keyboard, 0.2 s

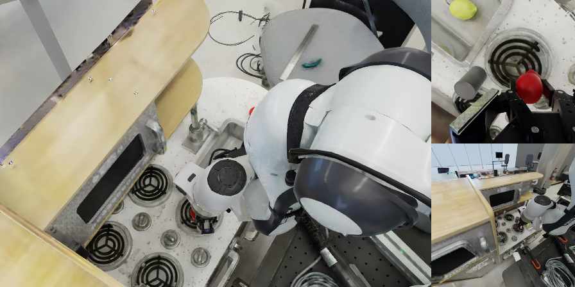R -44 979 359, -19 97 17, 13 19 -97, 39. Camera 1054, 0 86 50, 100 0 0

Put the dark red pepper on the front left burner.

> a16 r3 s23 k1 q7 x39
